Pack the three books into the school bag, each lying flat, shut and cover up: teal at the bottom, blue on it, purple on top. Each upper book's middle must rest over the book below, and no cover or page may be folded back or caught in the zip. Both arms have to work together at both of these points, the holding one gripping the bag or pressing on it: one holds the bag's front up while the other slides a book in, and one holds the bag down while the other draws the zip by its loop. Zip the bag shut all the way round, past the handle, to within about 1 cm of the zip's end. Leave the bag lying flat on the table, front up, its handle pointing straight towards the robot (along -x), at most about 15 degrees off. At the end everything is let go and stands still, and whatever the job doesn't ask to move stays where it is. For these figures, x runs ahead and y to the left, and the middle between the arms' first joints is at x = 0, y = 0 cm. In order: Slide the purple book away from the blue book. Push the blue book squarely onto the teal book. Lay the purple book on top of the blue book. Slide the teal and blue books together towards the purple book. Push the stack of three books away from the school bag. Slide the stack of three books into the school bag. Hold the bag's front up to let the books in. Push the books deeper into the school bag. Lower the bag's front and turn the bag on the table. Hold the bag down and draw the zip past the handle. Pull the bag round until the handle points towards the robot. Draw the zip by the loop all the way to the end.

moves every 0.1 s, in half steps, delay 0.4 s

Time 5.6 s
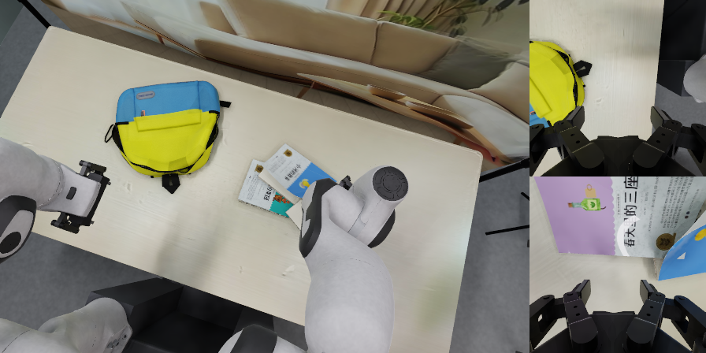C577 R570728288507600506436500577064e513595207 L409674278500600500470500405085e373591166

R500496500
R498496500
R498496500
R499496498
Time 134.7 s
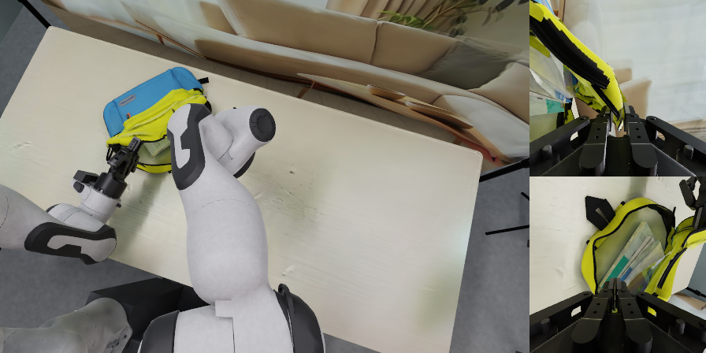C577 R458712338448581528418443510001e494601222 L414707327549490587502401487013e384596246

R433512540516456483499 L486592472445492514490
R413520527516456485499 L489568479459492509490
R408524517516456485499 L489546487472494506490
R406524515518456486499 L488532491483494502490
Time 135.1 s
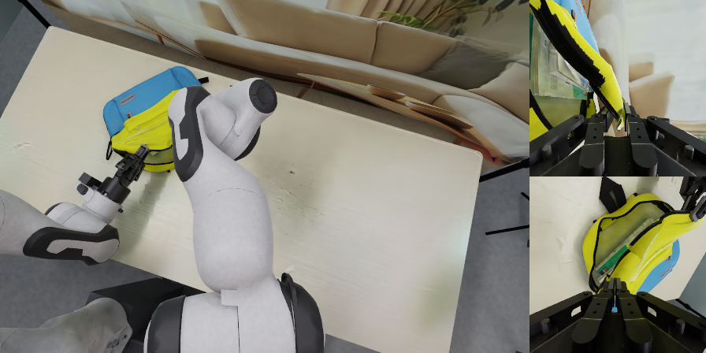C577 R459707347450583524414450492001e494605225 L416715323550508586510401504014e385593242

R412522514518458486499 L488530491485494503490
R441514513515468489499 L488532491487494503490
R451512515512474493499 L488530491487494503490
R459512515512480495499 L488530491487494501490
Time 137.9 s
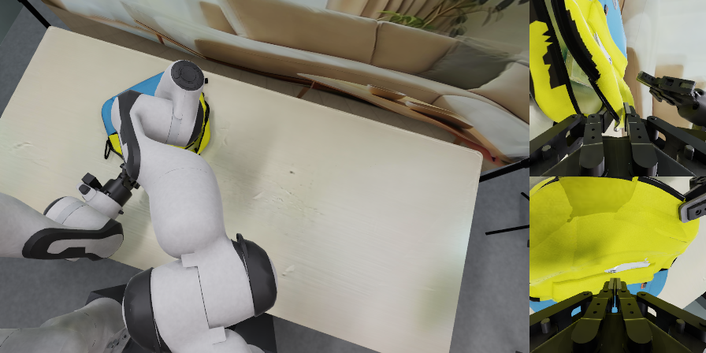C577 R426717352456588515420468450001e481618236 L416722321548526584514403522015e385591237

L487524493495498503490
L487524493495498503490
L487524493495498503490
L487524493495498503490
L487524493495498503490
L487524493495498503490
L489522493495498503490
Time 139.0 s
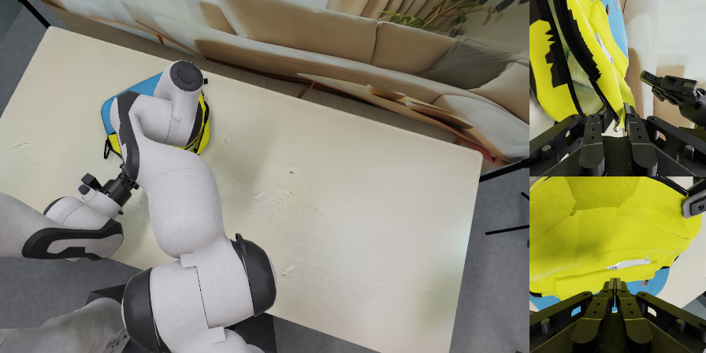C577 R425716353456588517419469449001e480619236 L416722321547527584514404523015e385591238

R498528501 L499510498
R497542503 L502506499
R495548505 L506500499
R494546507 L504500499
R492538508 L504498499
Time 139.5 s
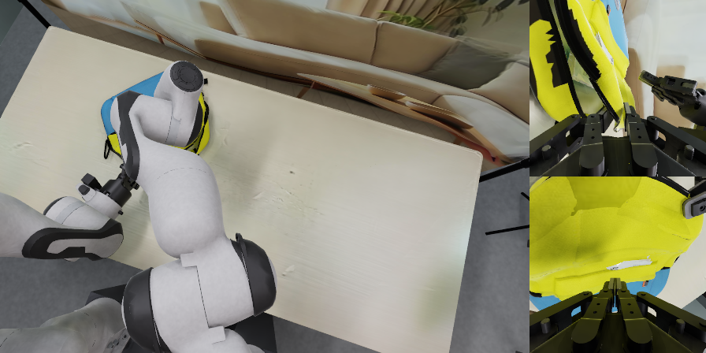C577 R425717353456588517420470449001e480619236 L416723321547527584514404523015e385591238

R491530510 L504498499
R491524510 L504498499
R492514508 L502498499
R492506508 L500498500500504502490
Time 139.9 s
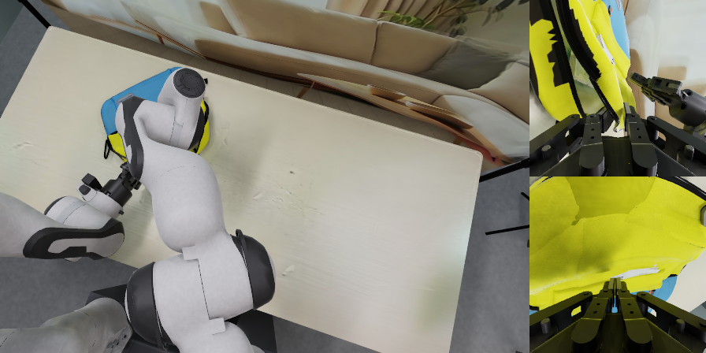C577 R426724353457589516420470449001e480622238 L416723321546528584514404524015e385591237

R490500506 L492500500500506502490
R489498504 L485500501500508502490
R485498503 L475500502500512502490
R481498502 L467500502500516500490
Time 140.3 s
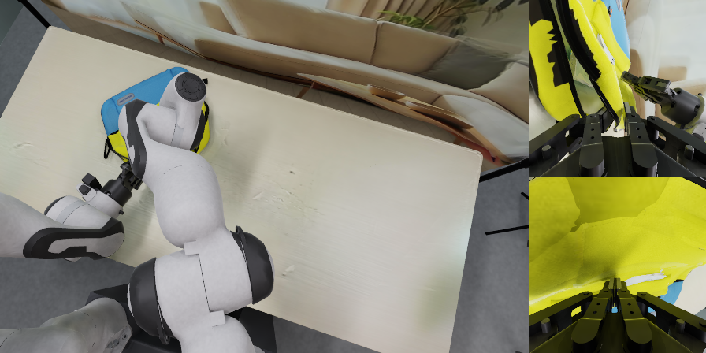C577 R425729353457589516420470449001e480624239 L416723321546528584514404525015e385590237

R480498499 L458500504500518500490
R480498499 L453500505499520498490
R480498499 L451502509499520498490
R480498497 L448502512499522496490
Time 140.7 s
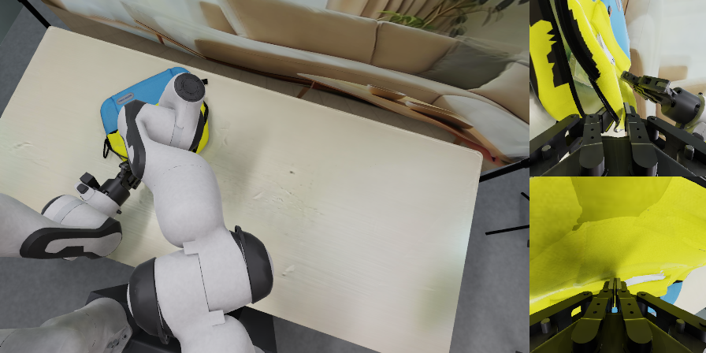C577 R424729353457589517420470448001e479625240 L414723321548529583516404524015e384590237

R478500497 L445504516497524495490
R478500497497506503499 L444506520497524495490
R479502495497506503499 L441506523499524494490
R481502495497506503499 L443508525499526494490
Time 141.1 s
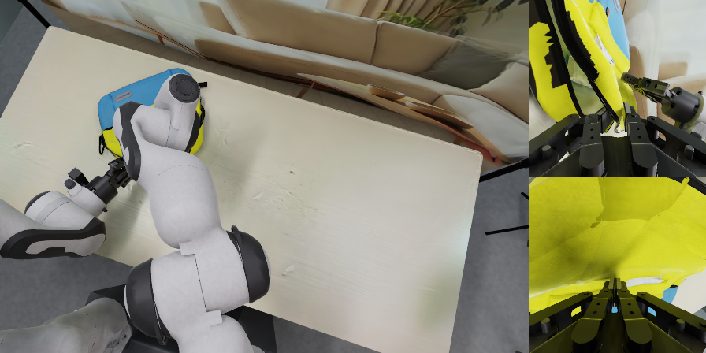C577 R421728353456588517420471447001e478625239 L407722322554530579519405522015e380591237

R481504493495506503499 L442508527499526494490
R481504491495506503499 L442508529498526493490
R481506491495506503499 L443508534498526493490
R484506490496506501499 L444508536498528493490
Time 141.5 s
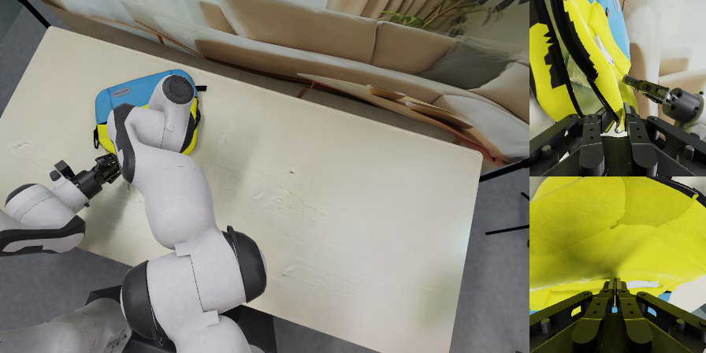C577 R418728352456588517421471446001e477625239 L399722323562530573523405521015e376592239

R486508490496506501499 L448508537498528493490
R488510489494504501499 L450506537498528493490
R491510487494504501499 L456506539498526493490
R495512486494504501499 L460506538498526493490
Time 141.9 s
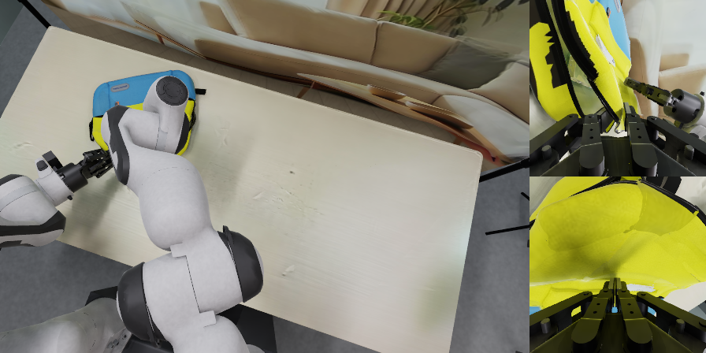C577 R414727352455588518421471446001e475625239 L391722326570531565525405518015e372594242

R499514485494506501499 L468504538498524493490
R504514482492506500499 L475504535498524493490
R511516480492506500499 L482502533495524495490
R516516477492504500499 L489502528495522495490
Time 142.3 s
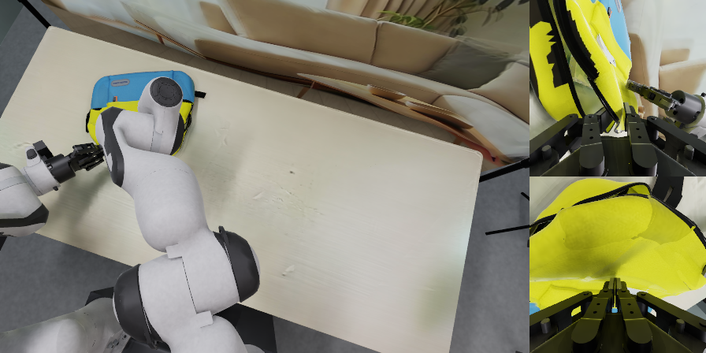C577 R411726351455587518421471446001e474625239 L385723330576530557527405515015e368598247

R521516474492504500499 L498500524495520495490
R525518471492504500499 L506498520497518495490
R532518469490504500499 L513498515497516495490
R539518464490502500499 L520496511495514495490
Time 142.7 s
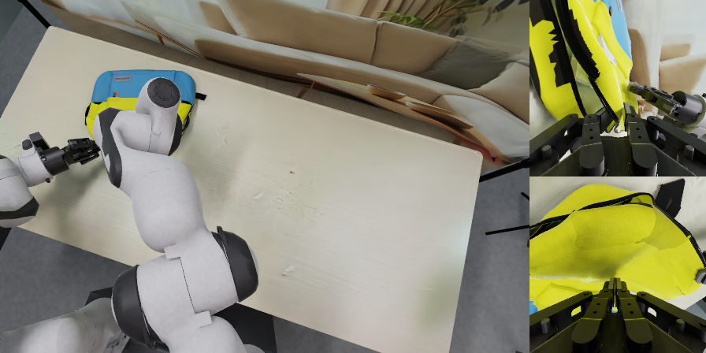C577 R410726352455587519421471446001e474625238 L381724334581530551527405513015e366602251

R546518462490502500499 L528496505495514495490
R553518459490502500499 L536496503495512495490
R560518457490500498499 L544496498495512495490
R564520456490500498499 L548496495495512495490
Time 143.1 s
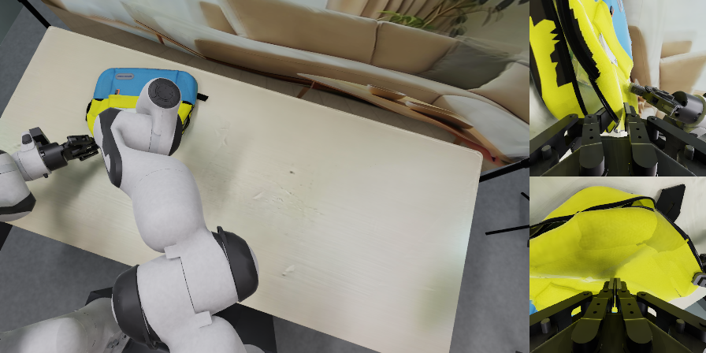C577 R410726352455587520420471447001e474624238 L381724336583530547528405511015e365604253

R565520454490500498499 L551496494495510497490
R563520453490500498499 L549494491495510497490
R561520453492500498499 L550494489495508497490
R558520454492500498499 L548494489497506497490
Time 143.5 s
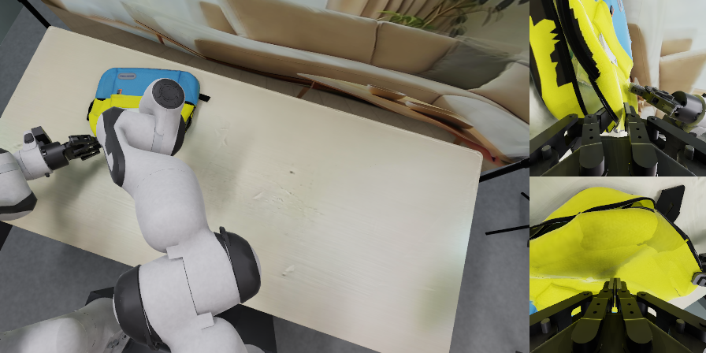C577 R412726352455587520420470448001e475624238 L382724336584529546528405511015e365604253

R550520454492500498499 L542492489497506497490
R550520454490500498499 L540490489497504497490
R548520456490500498499 L540490489
R548518456490500498499 L540488489
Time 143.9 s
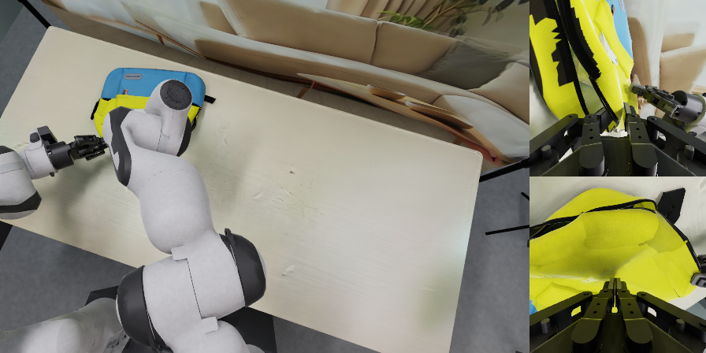C577 R417726351455587520420470448001e477622238 L386725335585529544528404511015e366604254

R548518456492500498499 L540488489
R546518455492500500499 L537486490
R541518456492500500499 L535486492
R537518457490500500499 L530486493
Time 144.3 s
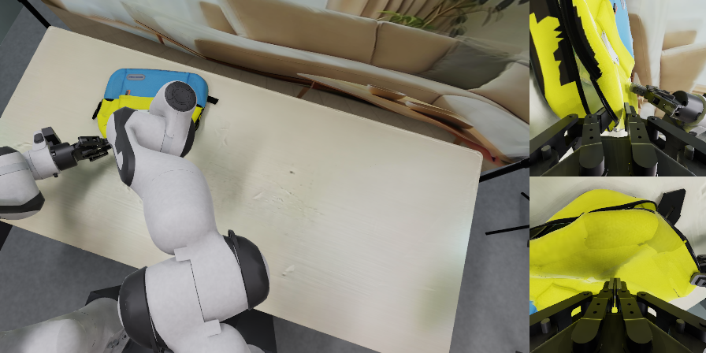C577 R419726350455587520420470448001e478621237 L388725335585529544527404511015e367604254

R534520459490500498499 L529486492
R532520460490500498499 L526486494
R532520460490500498499 L526486494
R532520460490500498499 L526486494
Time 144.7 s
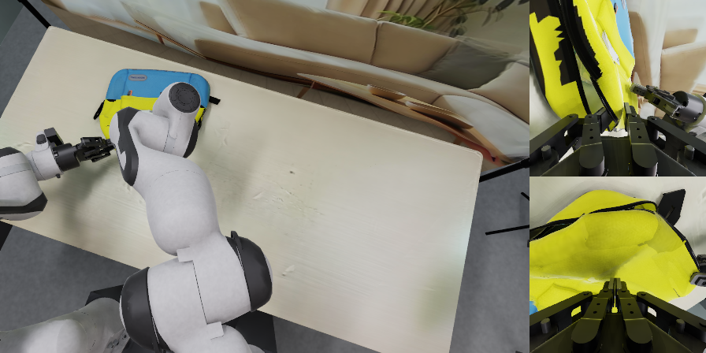C577 R421726350455587520420470448001e479620237 L390725334585529544527404512015e367604254

R532520460490500498499 L526486494
R532520460490500498499 L526486494
R530520460490500498499 L526486494
R528520459490500498499 L524486495
R523520462492500498499 L517488496
R517520463492498498499 L511490498
R510520465492498500499 L504490499
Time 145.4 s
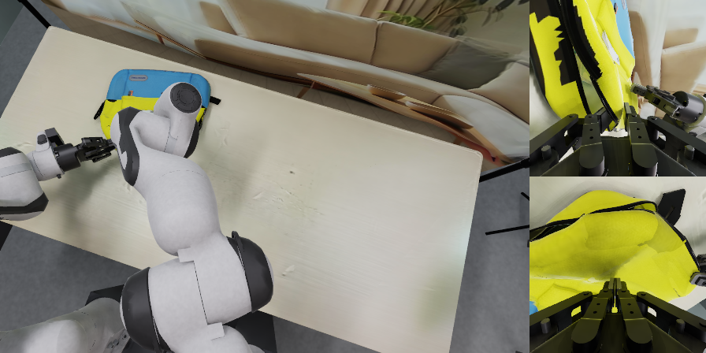C577 R422726349455587520420470448001e479620237 L391725334585530544527405512015e368603253

R506520465492498500499 L500492500
R506520466492498500499 L498492500
R506520466492498500499 L498492501
R506520466492498500499 L498492501
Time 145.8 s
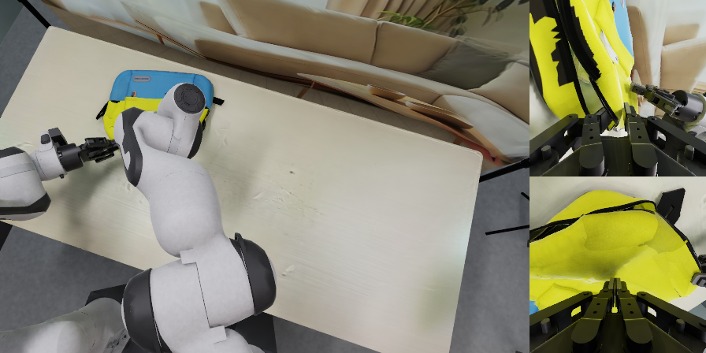C577 R425726349455587520420471448001e480619236 L394725333585530542528405512015e369602253

R506520466492498500499 L498492501
R506520466492498500499 L498492501
R506520466492498500499 L498492501
R506520466492500500499 L498492501
R506520466492500500499 L498494501
R506520466492500500499 L498494500
R506522466492500500499 L498494500
R506522466492500500499 L498494500
R506520466492500500499 L500496500500502498490
R506520466492500500499 L500498500500504498490
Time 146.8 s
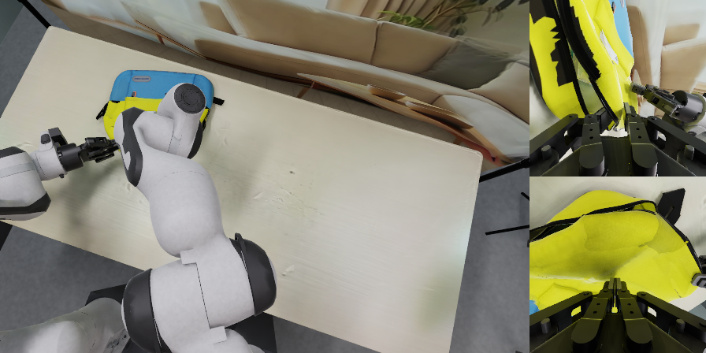C577 R425726349455587520420471448001e480618236 L394724333585530542527405512015e369602253

R506520465492500500499 L498498500500508498490
R509518461492500500499 L498500500500514498490
R510518457492500500499 L497500497500520498490
R512518451492498500499 L497502497500524498490
R513520446492498500499 L494506499500526498490
R512520439492498500499 L492508500500528498490
R513522435492500500499 L489510502502530499490
R512522431492500500499 L488512505502532499490
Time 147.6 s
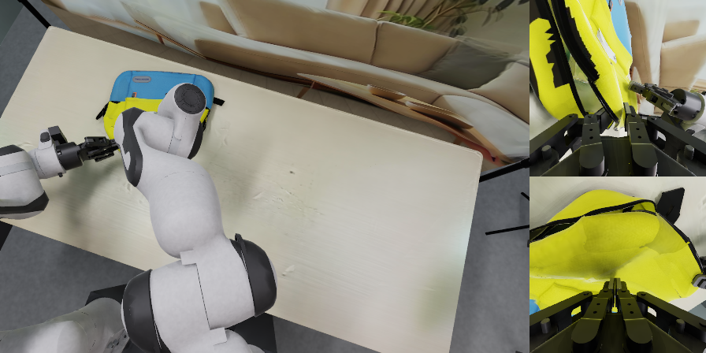C577 R425725348455587520420471448001e481618236 L394723333587530539528405511015e369602253

R513522429492500500499 L488512507502532499490
R513522429492498500499 L487514509502530499490
R509522434492498500499 L487514509500524498490
R509522436492498500499 L489514510500522498490
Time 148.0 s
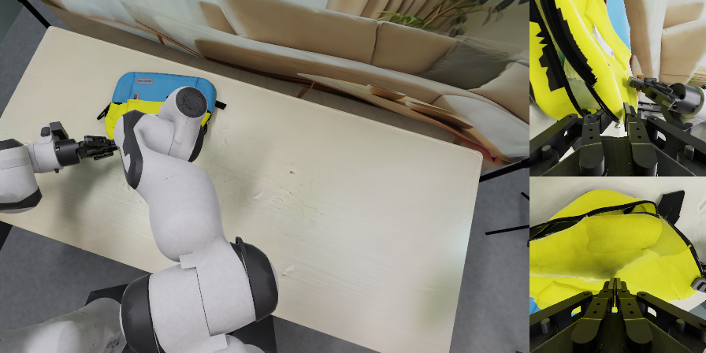C577 R426725346455587520419471448001e481616234 L395723332591530529529405509015e369604254

R507522438492498500499 L489514510500522498490
R506522442489498502499 L487514509500518498490
R506522442489498502499 L487514511502518499490
R504522441489498502499 L489514512502518499490
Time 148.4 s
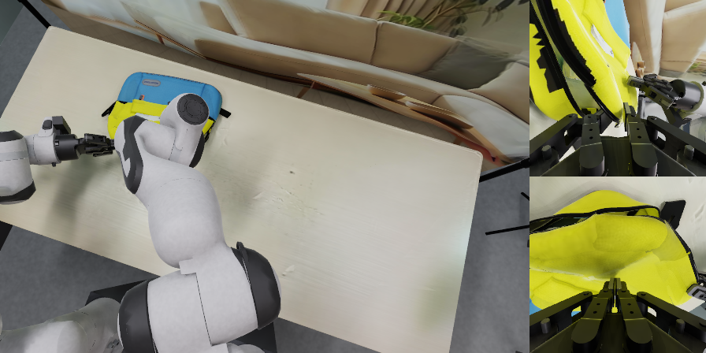C577 R427725342456587521419471448001e482613232 L395722332594530518529405505014e368607257

R503522443491498502499 L489514512500516498490
R503522445491498502499 L489514512500514498490
R502522449491498502499 L487514511500510498490
R501522451489498502499 L487514511500508498490
